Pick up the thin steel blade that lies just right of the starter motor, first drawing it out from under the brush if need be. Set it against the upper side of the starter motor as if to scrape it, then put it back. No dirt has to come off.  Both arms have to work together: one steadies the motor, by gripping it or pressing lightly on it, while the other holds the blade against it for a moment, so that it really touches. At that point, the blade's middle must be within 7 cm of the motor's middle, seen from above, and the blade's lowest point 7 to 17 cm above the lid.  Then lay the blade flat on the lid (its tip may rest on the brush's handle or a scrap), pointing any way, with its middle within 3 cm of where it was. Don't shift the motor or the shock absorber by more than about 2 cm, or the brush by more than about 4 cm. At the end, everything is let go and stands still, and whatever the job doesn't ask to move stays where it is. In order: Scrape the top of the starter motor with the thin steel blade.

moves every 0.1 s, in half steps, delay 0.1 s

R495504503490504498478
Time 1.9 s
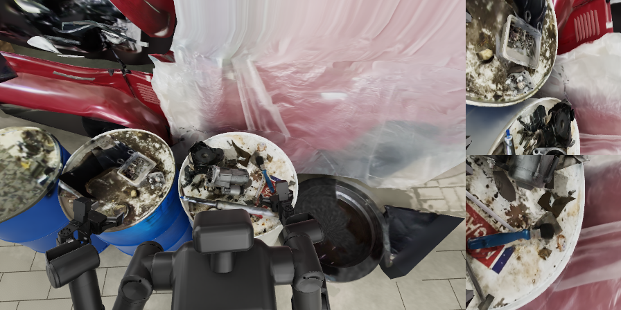C558 R543772372485559579598498519107e563765258 L384739341528557578594503465107e396749238

R491508507480506499478
R477504518490504500462
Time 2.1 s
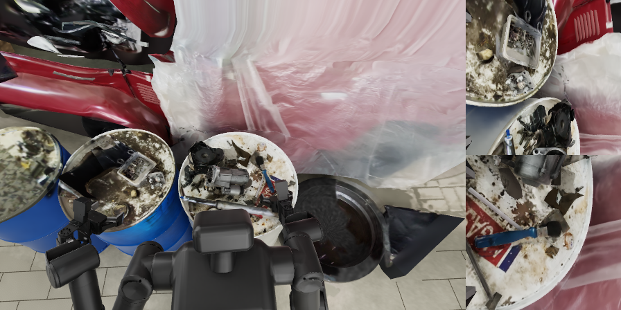C558 R541774372486564575598500518089e563766263 L384739341528557578594503465107e396749238

R504502515480510497474e572496601
R504502513468510497484e593482623
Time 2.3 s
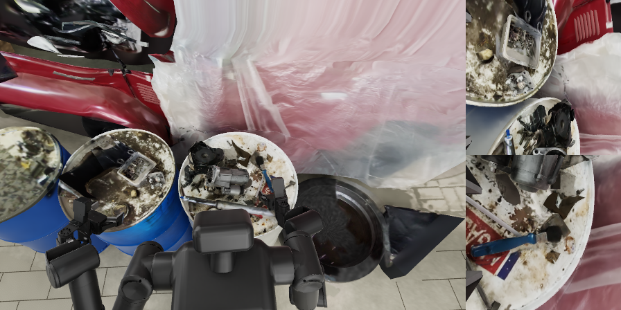C558 R539775373488567573599500517068e565767269 L384739341528557578594503465107e396749238

R507500517460516497474e614466639
R507500519452520496477e677418652
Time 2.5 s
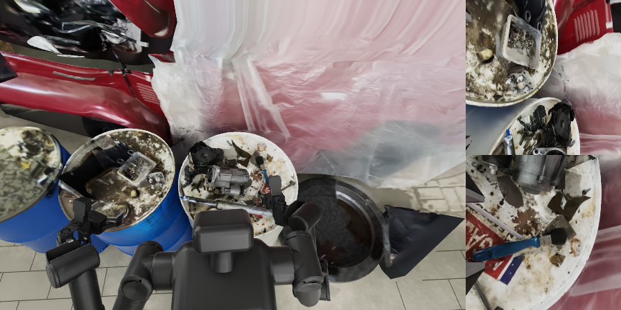C558 R537775374489570571599500515058e571766276 L384739341528557578594503465107e396749238

R509510516442524496463e711368666
R519528507433528491475e702334672
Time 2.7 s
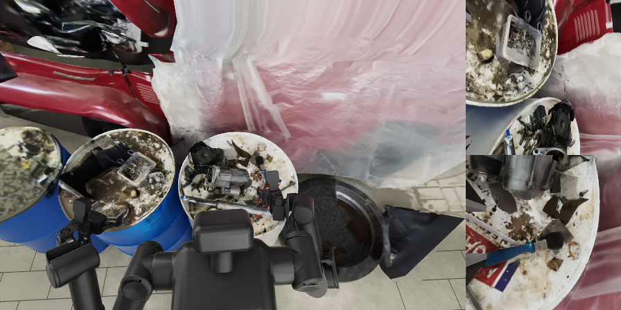C558 R534773376488573568599504514042e580762284 L384739341528557578594503465107e396749238

R530542503433532487484e650330657
R529538509445530487495e586356628
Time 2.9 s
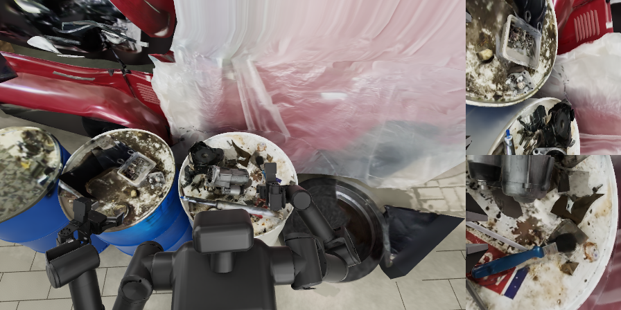C558 R534776376493588547600506502023e598746301 L384739341528557578594503465107e396749238

R513522516463526492500
R495510519472522497500
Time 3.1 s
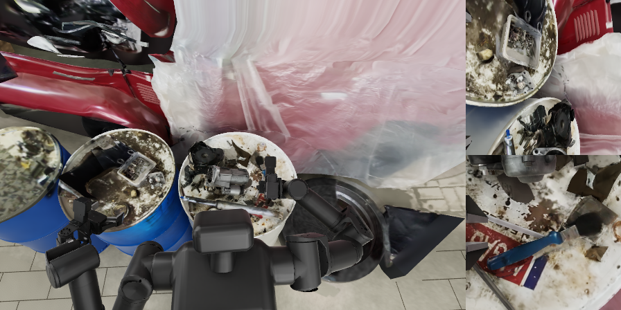C558 R535779377499593536600504493022e603737309 L384739341528557578594503465107e396749238

R487510518473522502500
R491508519475522502500
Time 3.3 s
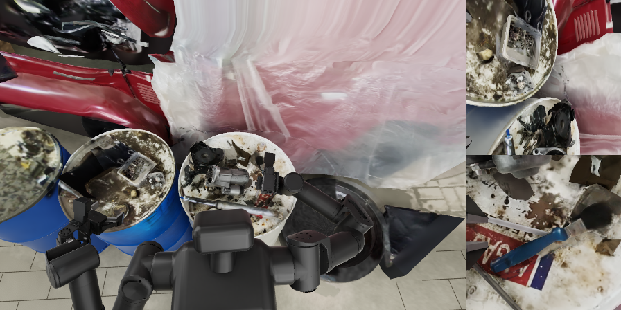C558 R534780378501597526599503485021e603731317 L384739341528557578594503465107e396749238

R494504513488512500500
R494502511490510500500
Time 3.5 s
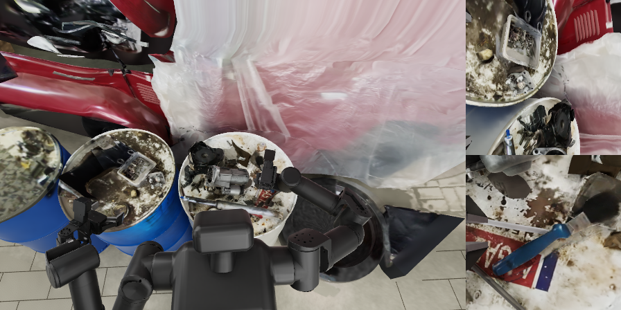C558 R533781380502598518597502477021e602727322 L384739341528557578594503465107e396749238

R491506507485514504500e491478529
R492504511486514502500
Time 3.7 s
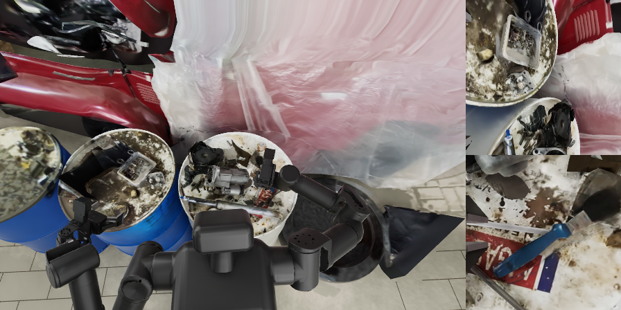C558 R532781380501599514597502474021e601726324 L384739341528557578594503465107e396749238

R494502509490508500500
R493504507489508502500
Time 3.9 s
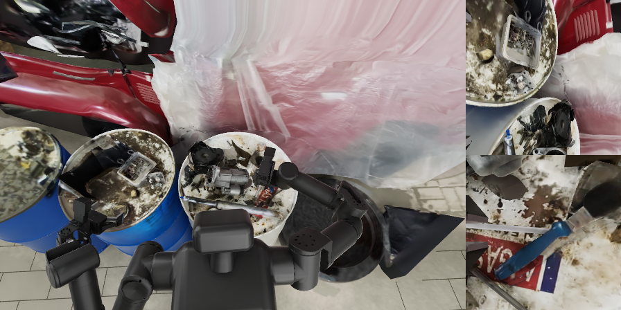C558 R531782381501600508595501469021e600724326 L384739341528557578594503465107e396749238

R493506507488512502500e490478523
R492506509488514502500e487476526
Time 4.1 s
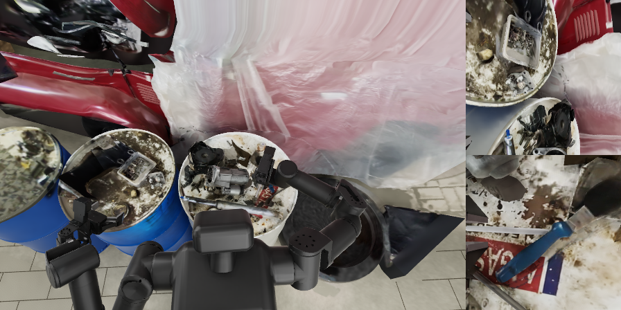C558 R531783381500600503594501465021e599723328 L384739341528557578594503465107e396749238

R497500508494508499500
R499500504
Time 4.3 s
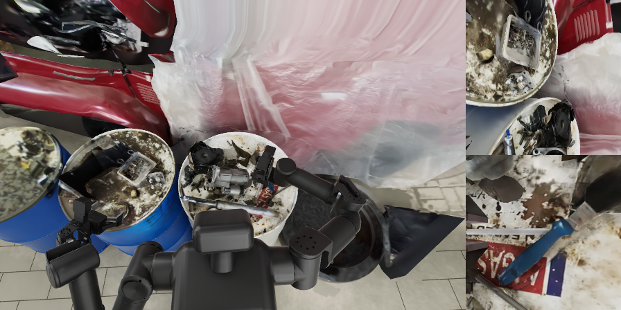C558 R530783382500600501593500462021e598721330 L384739341528557578594503465107e396749238

hold
hold
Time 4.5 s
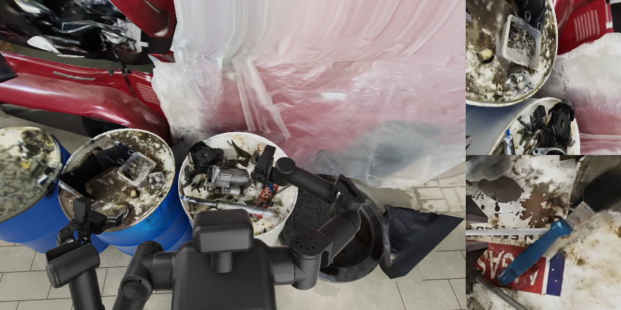C558 R530783382500600500592500462021e598721330 L384739341528557578594503465107e396749238

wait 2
R500518500
R500534502
R498542498
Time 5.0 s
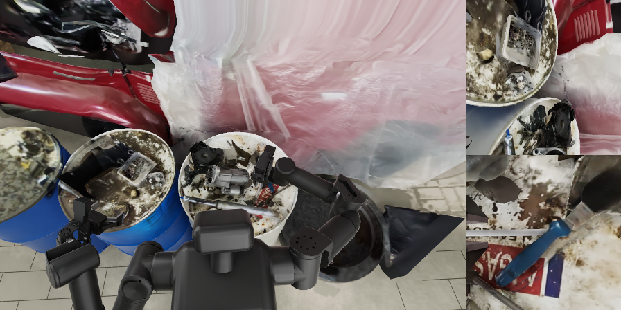C558 R530785383500600501592500462021e597721330 L384739341528557578594503465107e396749238

R499526496e501482508
R501520496e502474511
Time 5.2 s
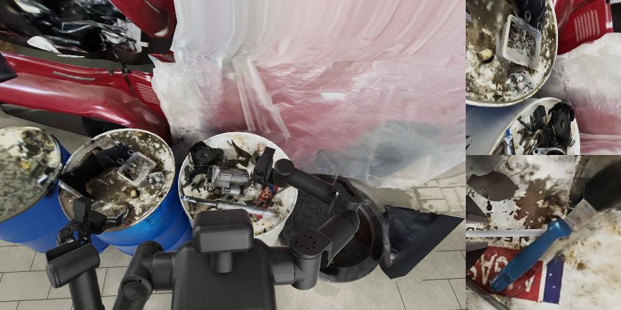C558 R529789382499600500592500462021e597721331 L384739341528557578594503465107e396749238

R506514503
R504518501
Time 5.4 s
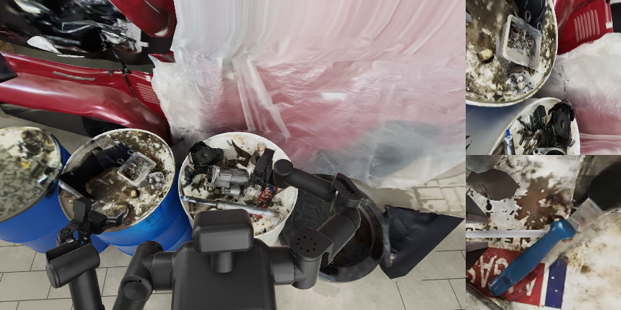C558 R530790383500600500592500462021e597720332 L384739341528557578594503465107e396749238

R502516500
R500516498e499488508
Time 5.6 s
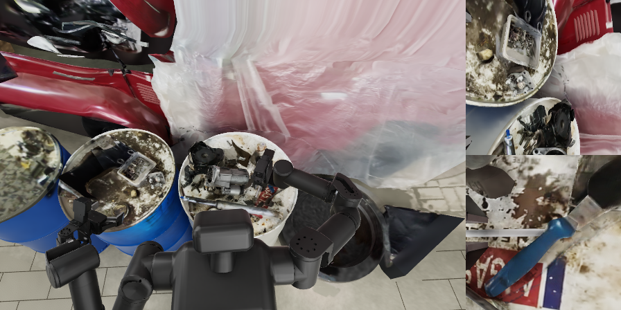C558 R530792383500600501592500462021e597719332 L384739341528557578594503465107e396749238

R498512498e498482510
R502508502
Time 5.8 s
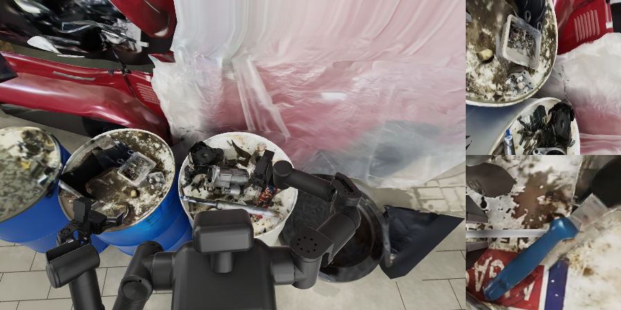C558 R530793382500600500592500462021e597718333 L384739341528557578594503465107e396749238

R502510502
R500512500
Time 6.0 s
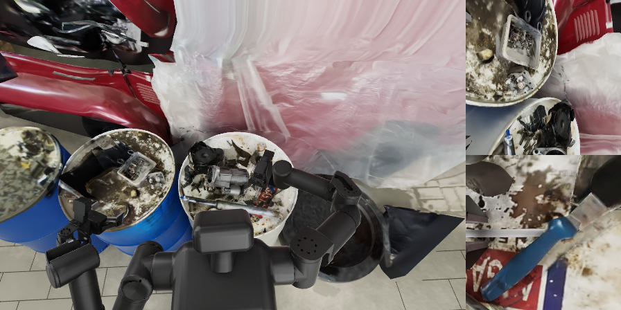C558 R530794383500600500592500462021e597718333 L384739341528557578594503465107e396749238

R500508498
R500506498e499492504
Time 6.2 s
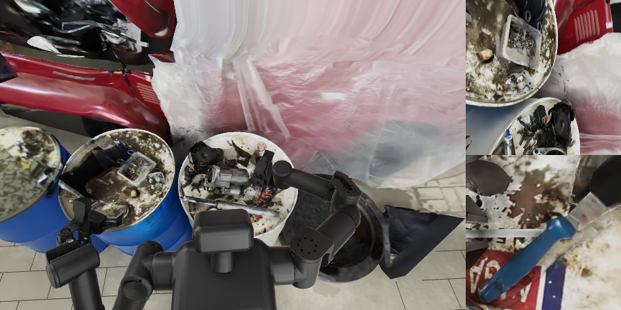C558 R530794383500600500592500462021e596718333 L384739341528557578594503465107e396749238

R500504498e499492504
R502504498
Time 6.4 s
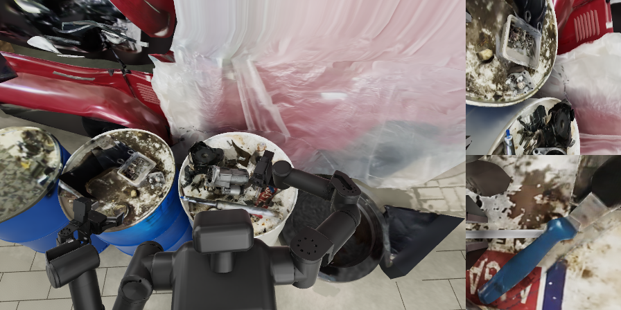C558 R530794383500600500592500462021e596717333 L384739341528557578594503465107e396749238

R502504498
R502504498
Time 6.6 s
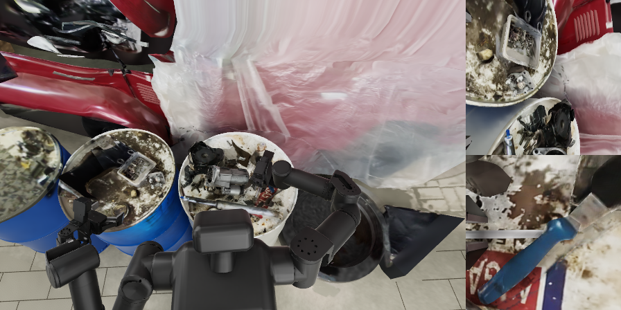C558 R530794383500600500592500462021e596717334 L384739341528557578594503465107e396749238

R502504498
R502504498
R502504498
R500504498
R500504498
R502504498
R502504498
R500502498
R500500498
R502500498498500500479
R502500498498500500479
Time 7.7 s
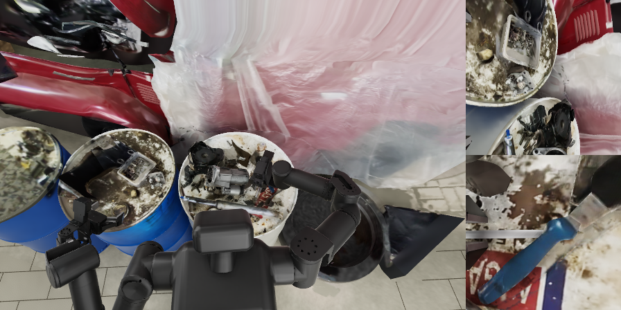C558 R530794383500600500592500462017e596717334 L384739341528557578594503465107e396749238

R500500498500500500487
R500500498500500500492
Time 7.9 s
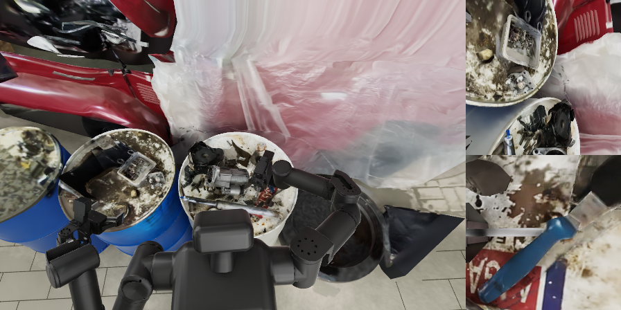C558 R530794383500600500592500462008e596717334 L384739341528557578594503465107e396749238

R500500498500498500492
R500500498500498500492
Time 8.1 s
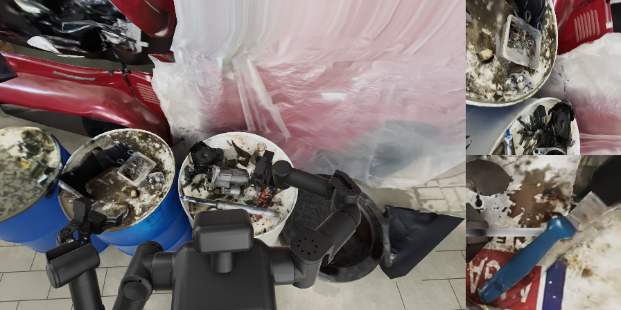C558 R530794383500600500593500462008e596717333 L384739341528557578594503465107e396749238

hold
hold
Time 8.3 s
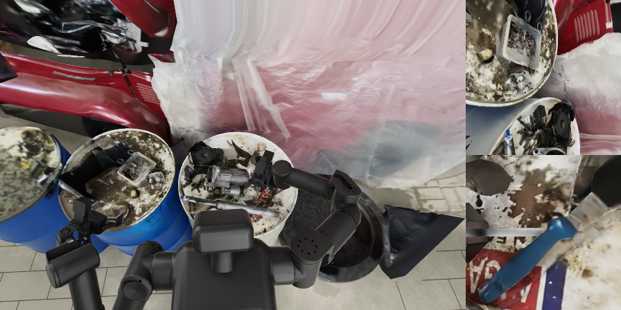C558 R530794383500600500593500462008e597717333 L384739341528557578594503465107e396749238

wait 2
R495498495500492500492
R491498492500482500492
R489498492500472500492
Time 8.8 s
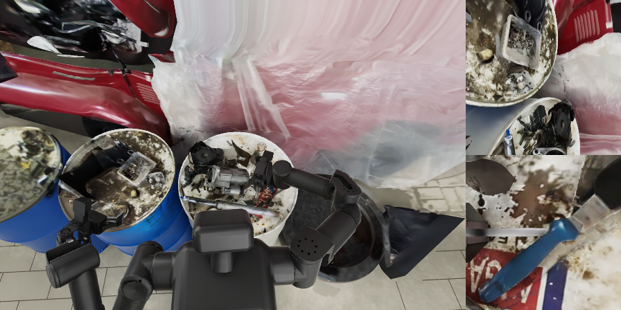C558 R530794382500600500594500466008e596716334 L384739341528557578594503465107e396749238

R489498494500466500492
R492490499500476502492
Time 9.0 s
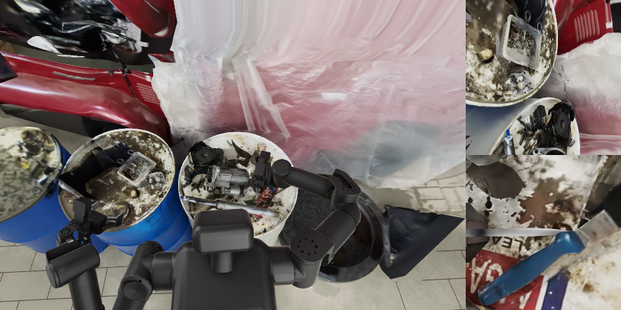C558 R529794381501600500597499477008e596716334 L384739341528557578594503465107e396749238

R495482503500488502492e498476510
R497460506e505468507
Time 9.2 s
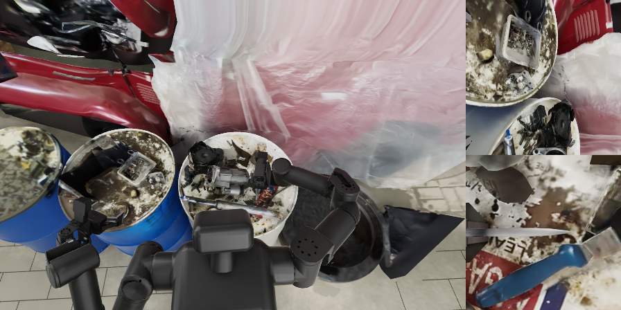C558 R529794380500600499599500484008e596715335 L384739341528557578594503465107e396749238

R501442508
R496414510507496507492
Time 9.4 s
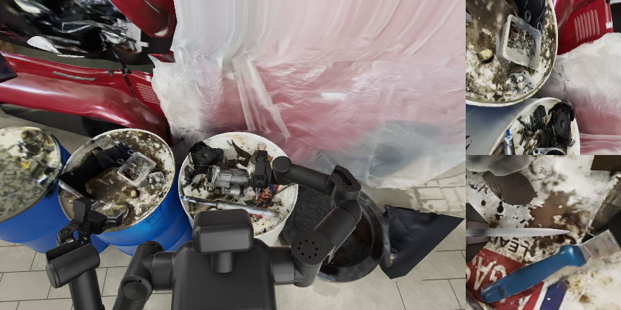C558 R529789380501600498599499485008e597711335 L384739341528557578594503465107e396749238

R494392511511492516492
R486380510516486523492
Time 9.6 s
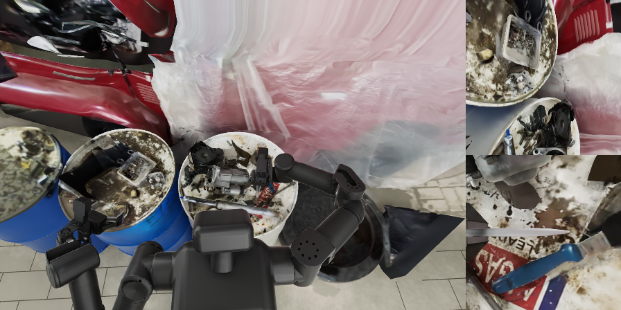C558 R529782380497600500599503487008e598709334 L384739341528557578594503465107e396749238

R479382507516484525492
R458414499514486523492
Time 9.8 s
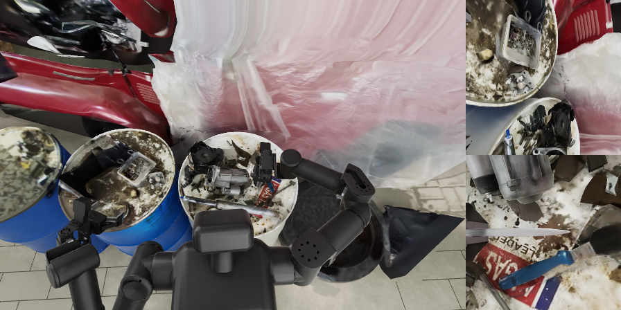C558 R527769380487599505599513494008e602704331 L384739341528557578594503465107e396749238

R438444496513490518492
R433464487509490516492
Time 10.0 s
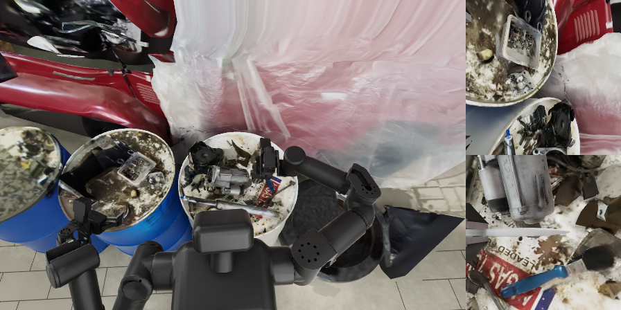C558 R523764380482598508598519497008e603703331 L384739341528557578594503465107e396749238

R429474488509490516492
R433484489508492514492
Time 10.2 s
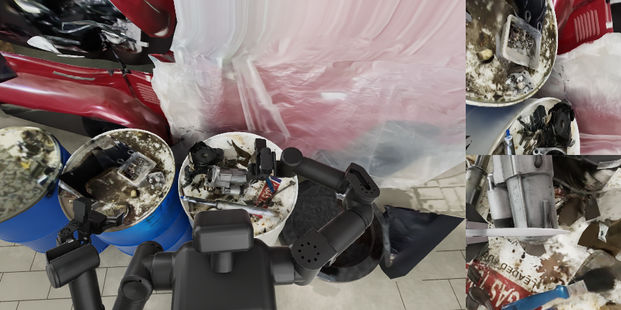C558 R516762378476597510597524501008e602703332 L384739341528557578594503465107e396749238

R438492485507494509492
R449492489505494507492
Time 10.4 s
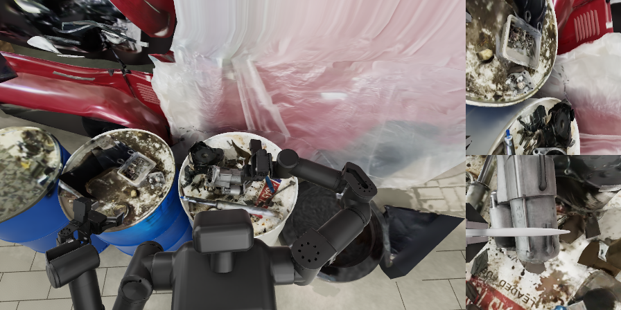C558 R510761377472595512596527504008e601704333 L384739341528557578594503465107e396749238

R459492491503494507492
R468492497503498507492
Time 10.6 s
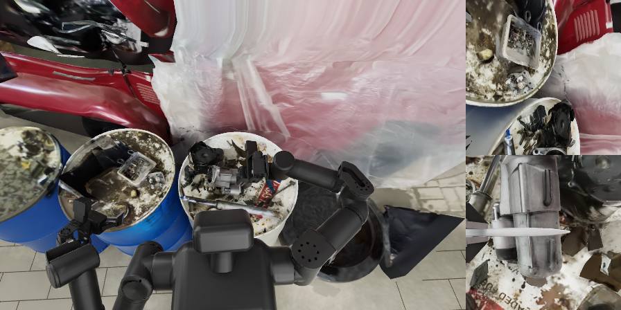C558 R505761375470595512595529506008e599704335 L384739341528557578594503465107e396749238

R472494497503498507492
R476494496503498505492
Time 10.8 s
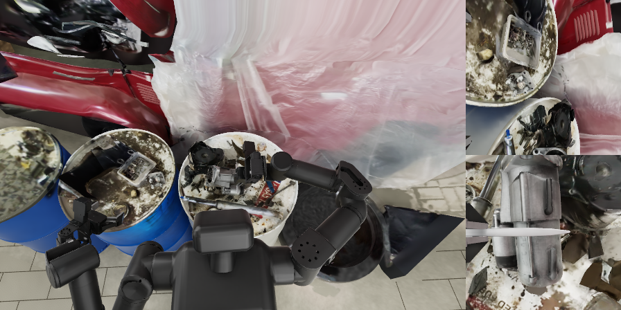C558 R502761375468594512595531508008e598705336 L384739341528557578594503465107e396749238

R480492499
R482492499503498505492
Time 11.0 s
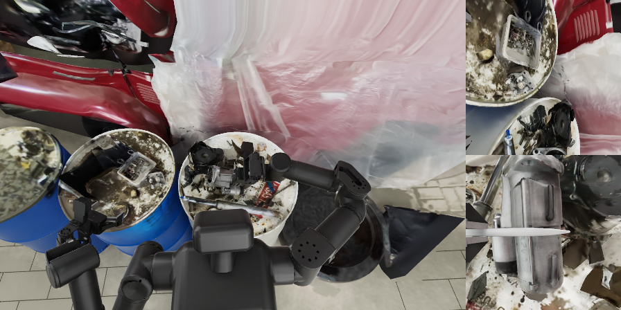C558 R501761374467594513594532508008e597705336 L384739341528557578594503465107e396749238

R484492499
R484494497
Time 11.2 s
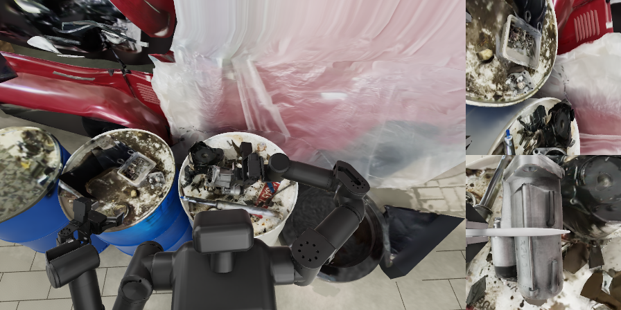C558 R499761374466593513594533509008e597706336 L384739341528557578594503465107e396749238

R484494499502498502492
R488494500
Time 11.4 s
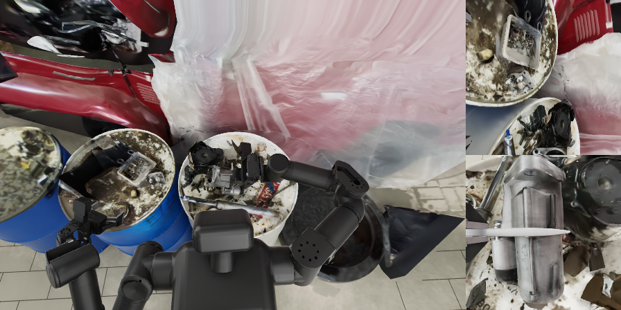C558 R498760374466593513594533509008e597706337 L384739341528557578594503465107e396749238

R494494501
R495494503
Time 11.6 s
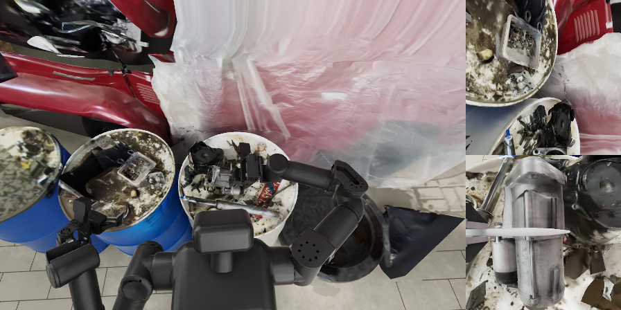C558 R498760374466593513594533510008e596706337 L384739341528557578594503465107e396749238

R497494504
R497494504
R498494502
R498496502
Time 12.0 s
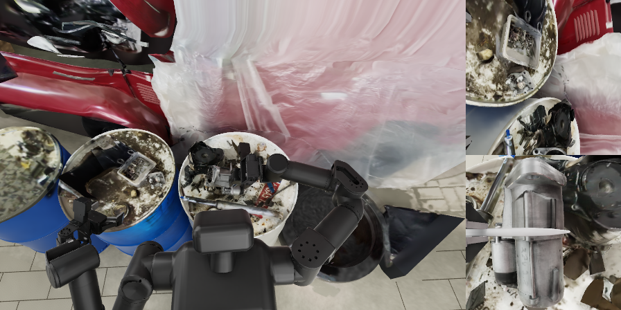C558 R497760374465593513594534510008e596706337 L384739341528557578594503465107e396749238

hold
hold
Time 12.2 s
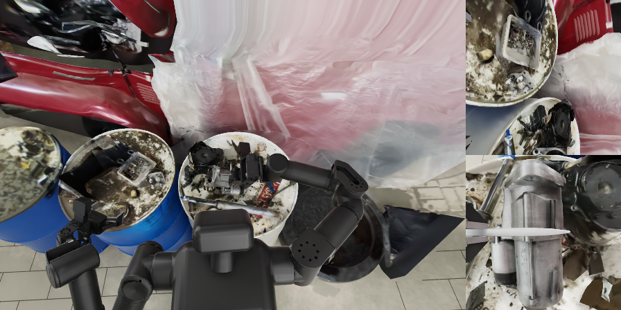C558 R497760374465593514594534510008e596706337 L384739341528557578594503465107e396749239

hold
L502502502e500502502
L508504512501504496500e500508510
L518508523503508492500e500516522
L526512537506512487500e503522533
